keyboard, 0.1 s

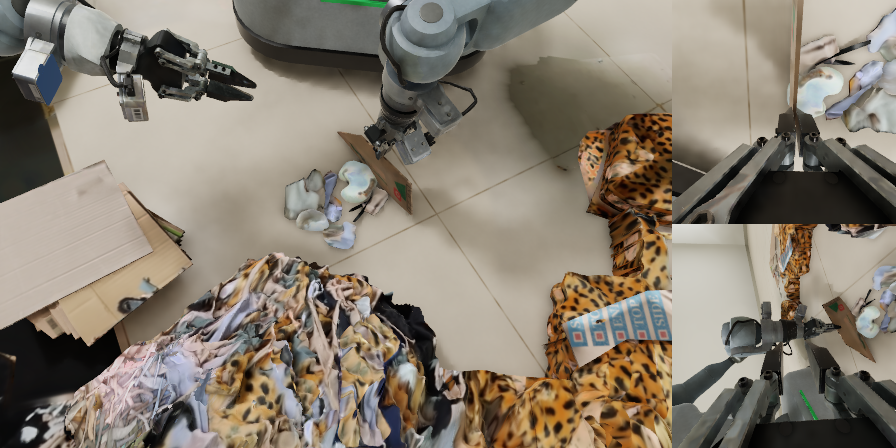R -107 445 393, 95 30 -9, -30 95 3, 25. L 98 673 444, -7 99 9, -82 -1 -57, 3. Camera 752, 2 91 41, 100 -3 0

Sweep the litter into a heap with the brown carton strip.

L> a3 s1 e1 x3
